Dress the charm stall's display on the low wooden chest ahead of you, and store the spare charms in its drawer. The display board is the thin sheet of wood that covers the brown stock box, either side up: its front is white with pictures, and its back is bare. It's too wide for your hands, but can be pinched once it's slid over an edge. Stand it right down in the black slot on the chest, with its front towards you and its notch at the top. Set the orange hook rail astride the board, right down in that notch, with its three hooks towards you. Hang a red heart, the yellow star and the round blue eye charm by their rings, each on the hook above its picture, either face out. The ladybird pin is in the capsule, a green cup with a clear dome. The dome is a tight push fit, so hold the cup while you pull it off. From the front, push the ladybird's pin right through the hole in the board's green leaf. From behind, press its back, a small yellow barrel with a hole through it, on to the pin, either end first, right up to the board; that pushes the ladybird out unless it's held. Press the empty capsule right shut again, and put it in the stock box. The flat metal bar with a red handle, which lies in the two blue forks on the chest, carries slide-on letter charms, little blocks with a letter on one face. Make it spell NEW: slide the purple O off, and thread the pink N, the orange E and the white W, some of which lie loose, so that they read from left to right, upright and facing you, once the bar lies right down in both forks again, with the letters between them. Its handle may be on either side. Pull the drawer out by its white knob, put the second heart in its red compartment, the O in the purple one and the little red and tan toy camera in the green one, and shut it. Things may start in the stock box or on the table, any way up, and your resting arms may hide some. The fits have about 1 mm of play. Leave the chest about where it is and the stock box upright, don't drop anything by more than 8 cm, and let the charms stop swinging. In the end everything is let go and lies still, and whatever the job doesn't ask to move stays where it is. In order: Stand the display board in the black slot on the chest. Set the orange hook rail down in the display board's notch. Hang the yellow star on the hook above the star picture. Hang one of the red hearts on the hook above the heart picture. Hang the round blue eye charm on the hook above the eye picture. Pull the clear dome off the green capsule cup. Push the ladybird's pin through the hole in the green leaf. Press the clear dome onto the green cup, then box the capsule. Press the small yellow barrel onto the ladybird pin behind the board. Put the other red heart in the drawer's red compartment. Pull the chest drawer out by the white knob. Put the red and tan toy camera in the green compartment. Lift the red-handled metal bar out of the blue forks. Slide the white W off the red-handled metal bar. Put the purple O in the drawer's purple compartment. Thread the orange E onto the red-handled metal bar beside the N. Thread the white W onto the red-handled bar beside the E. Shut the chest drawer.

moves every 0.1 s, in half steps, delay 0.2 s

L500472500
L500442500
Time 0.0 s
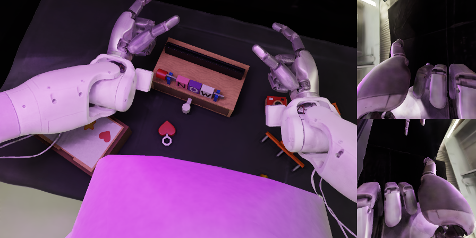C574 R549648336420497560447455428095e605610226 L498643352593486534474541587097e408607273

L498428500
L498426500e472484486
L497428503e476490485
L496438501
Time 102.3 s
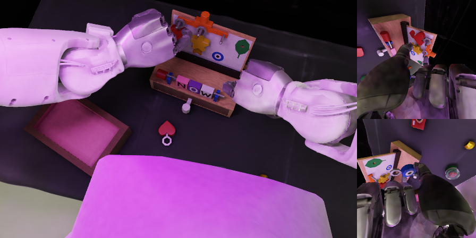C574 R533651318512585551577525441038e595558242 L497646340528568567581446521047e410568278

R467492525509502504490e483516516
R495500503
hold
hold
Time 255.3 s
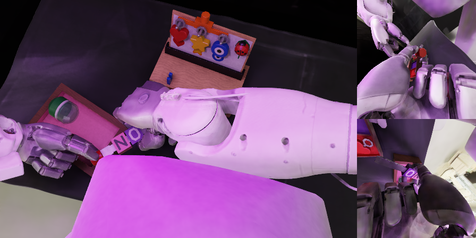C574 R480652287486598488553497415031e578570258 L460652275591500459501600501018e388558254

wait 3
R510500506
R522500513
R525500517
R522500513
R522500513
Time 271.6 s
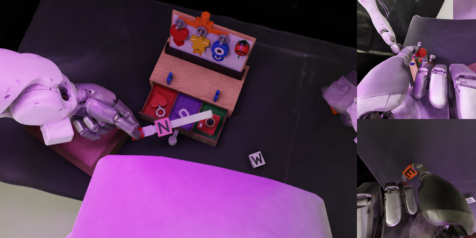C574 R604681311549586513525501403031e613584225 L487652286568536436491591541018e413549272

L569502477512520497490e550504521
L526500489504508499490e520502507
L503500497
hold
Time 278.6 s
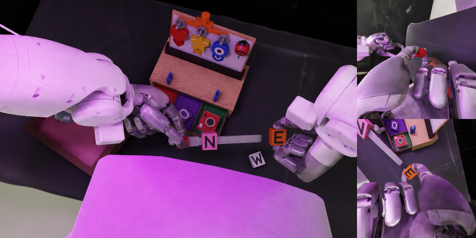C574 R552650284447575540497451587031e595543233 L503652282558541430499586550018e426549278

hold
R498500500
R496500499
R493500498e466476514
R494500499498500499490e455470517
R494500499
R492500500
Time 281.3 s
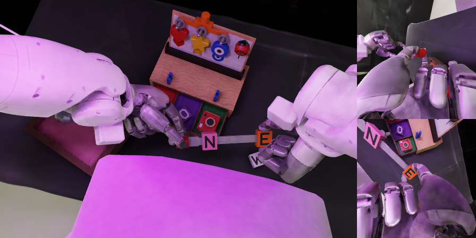C574 R545650283448576539497453588031e580535238 L503652282558541430499586550018e426549278

hold
R494500499
R487500499
R487500499
R487500499
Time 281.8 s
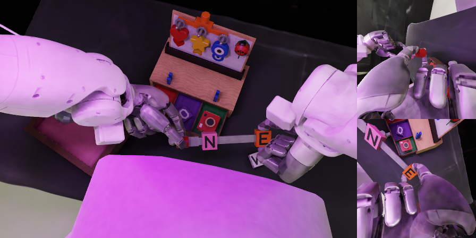C574 R544650283448576539497453588031e579535239 L503652282558541430499586550018e426549278

R489500498
R491500498
R491500498
R492500500
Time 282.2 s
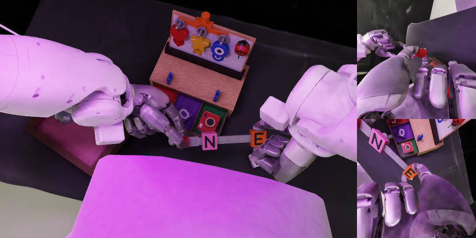C574 R541650283448576539497453588031e578535239 L503652282558541430499586550018e426549278

R492502500
R492502500
R494500499
R494500499
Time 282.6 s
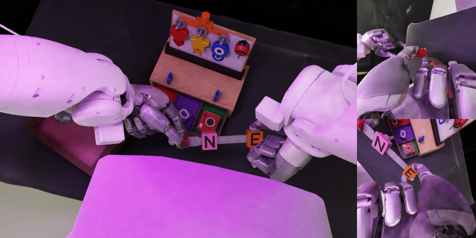C574 R540650283448576539497453588031e577535240 L503652282558541430499586550018e426549278

R494500499
R494500499
R494500499
R494500499
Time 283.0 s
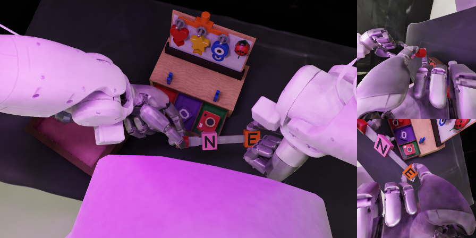C574 R538650283448576539497453588031e576535240 L503652282558541430499586550018e426549278

R494500499
R494502499
R498502499
hold
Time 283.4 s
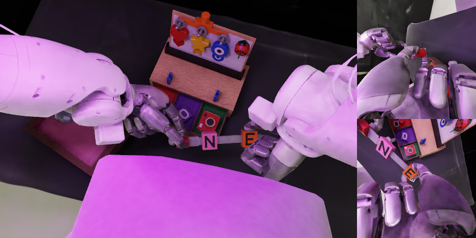C574 R537650283448576539497453588031e576535240 L503652282558541430499586550018e426549278

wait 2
R500500500498500500521
R500500500498500500521
R500500500500498500518
hold
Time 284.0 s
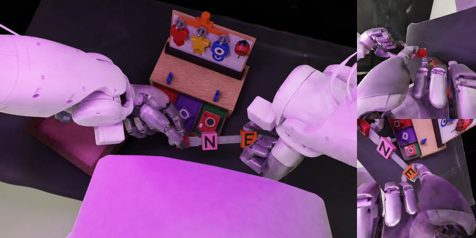C574 R537650283448576538497454589045e576535241 L503652282558541430499586550018e426549278

hold
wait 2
R517474486
R537446473
R525464486
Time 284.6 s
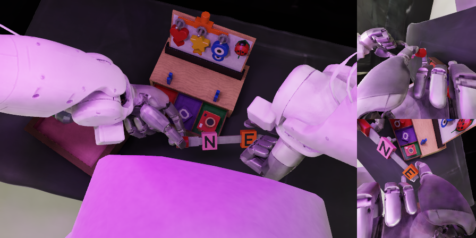C574 R538648282447576537496454589047e576534239 L503652282558541430499586550018e426549278

R506490499
hold
hold
R502502500501498498500e500500500
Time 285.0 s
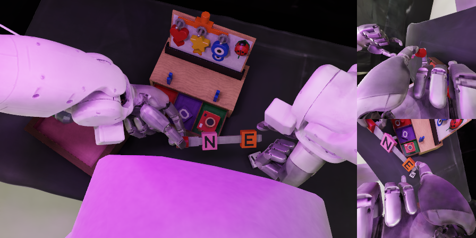C574 R541643280447576538496454588047e579531234 L503652282558541430499586550018e426549278

R510506500503494495500e502500500
R521508501508486490500e506502499
R530512503513478485500e512504497
R535514508516472482500e514506497
R538514511518468481500e516506496
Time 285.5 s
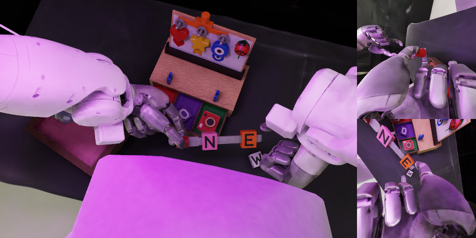C574 R545645280449578537484449585047e580531233 L503652282558541430499586550018e426549278

R539510515520464481500e517506494
R535508518522462480500e519508493
R530506522526458479500e519508493
R523504525526458481500e519508493
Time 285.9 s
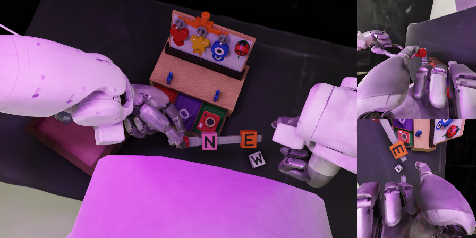C574 R554648283452580535454442568047e584533232 L503652282558541430499586550018e426549278

R515500527525458484500e517510494
R509496527525458486500e517508494
R502494526526462488500e517508494
R495492524524464488500e515508494
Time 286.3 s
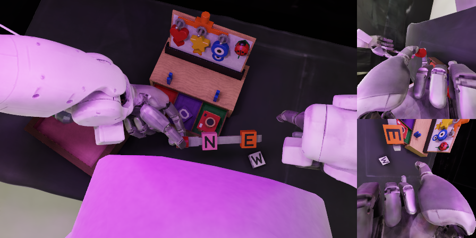C574 R558648289451580535429440536047e588534231 L503652282558541430499586550018e426549278

R492492518520468491500e513508495
R491492515517474494500e511506495
R492494510511482495500e507504496
R493496506506490499500e504502499
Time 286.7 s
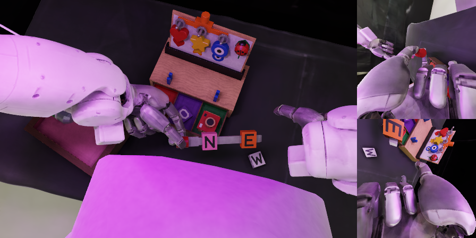C574 R557646294448578536419442509047e590536230 L503652282558541430499586550018e426549278

R496498501e502502500
hold
hold
hold
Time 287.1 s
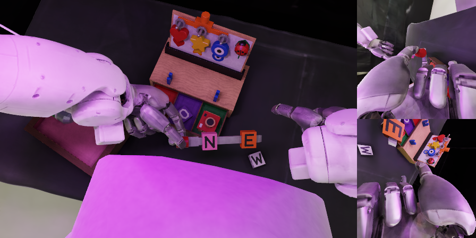C574 R556645294447577535418442504047e591536229 L503652282558541430499586550018e426549278

hold
R501500504501498498500e499500502
R503502512505494497500e499504504
R507502519509490496500e502508508
R511504526513486493500e504512509
R510506535516482490500e505516513
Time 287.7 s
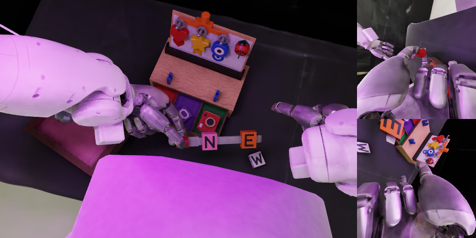C574 R556645296447577536417444499047e591537230 L503652282558541430499586550018e426549278

R512508540519478487500e506520515
R512508542521474487500e506522517
R510510541523470486500e508524517
R505512538525466484500e509528518
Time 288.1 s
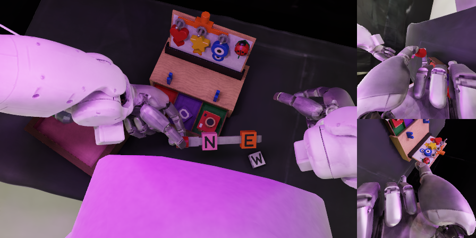C574 R559647305448576539414454476047e593541233 L503652282558541430499586550018e426549278

R502516534525462484500e509530518
R498520527523458484500e509532518
R494524518522456482500e509534518
R490530509520454483500e508536517
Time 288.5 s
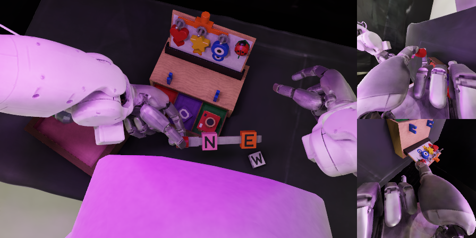C574 R560650313446576538422473444047e594548237 L503652282558541430499586550018e426549278

R487536497519452483500e508538517
R486542483517448484500e508538515
R483546471515448484500e507538513
R484550461511448485500e507538513
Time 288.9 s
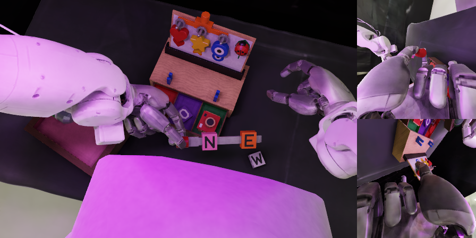C574 R557656313444577530443490419047e596554240 L503652282558541430499586550018e426549278

R486554450507448488500e507536511
R490556441505448488500e504536509
R495556435503450489500e506534507
R496552433500454490500e505530505
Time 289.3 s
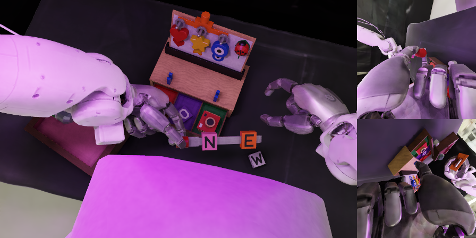C574 R554667304444582514479502402047e597562243 L503652282558541430499586550018e426549278

R500548434498458492500e503528503
R505542437499464494500e503524503
R507538443499470494500e502520501
R505528453497476495500e502516501
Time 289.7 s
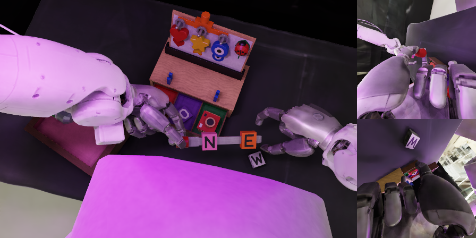C574 R553677290448585495514503401047e598569244 L503652282558541430499586550018e426549278

R506520466497482497500e502512500
R504512481500490498500e500508500
R502504493e500504500
R500502500
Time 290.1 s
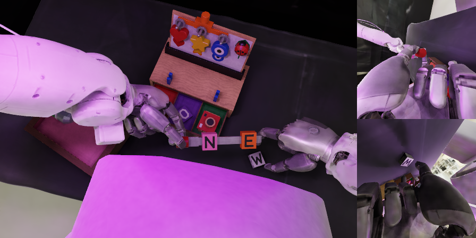C574 R555683280453587486531501405047e599572244 L503652282558541430499586550018e426549278

R500500500
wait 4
R498508499
R496514499
R496514499e517520486
R498512499e525522477
